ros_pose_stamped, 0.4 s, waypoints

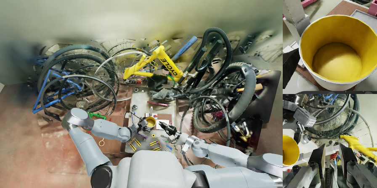R 326 -81 245, 57 80 -17, 37 -7 93, 22. L 380 -21 64, 48 -68 -55, -81 -58 1, 101. Camera 79 34 1187, 46 3 -89, 5 -100 -1
right_pose: {position: {x: 0.3259, y: -0.0811, z: 0.2446}, orientation: {x: 0.353, y: 0.678, z: 0.639, w: 0.087}}
right_gripper: {position: 0.0223}
left_pose: {position: {x: 0.3802, y: -0.0209, z: 0.0635}, orientation: {x: 0.784, y: -0.403, z: 0.419, w: 0.219}}
left_gripper: {position: 0.1008}

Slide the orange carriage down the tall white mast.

right_pose: {position: {x: 0.3256, y: -0.0809, z: 0.2444}, orientation: {x: 0.353, y: 0.678, z: 0.639, w: 0.087}}
right_gripper: {position: 0.0240}
left_pose: {position: {x: 0.3488, y: 0.0268, z: 0.0901}, orientation: {x: 0.773, y: -0.435, z: 0.410, w: 0.212}}
left_gripper: {position: 0.1014}
